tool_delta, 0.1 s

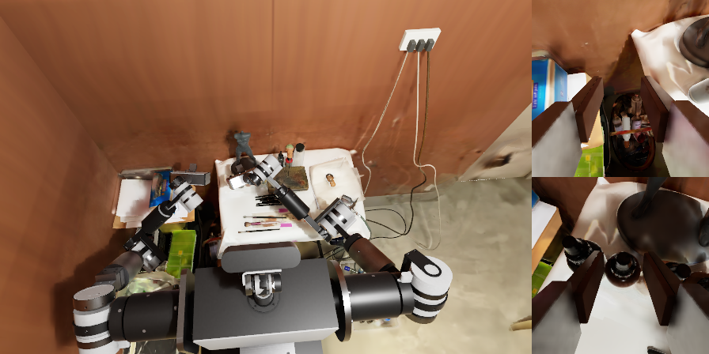R -130 1195 763, -27 79 56, 90 0 44, 29. L -308 1153 744, 3 79 62, 100 1 -6, 29. Camera 1285, -1 84 54, 100 1 0

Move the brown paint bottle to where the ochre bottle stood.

R499500508500500500493 L500500500500500500499
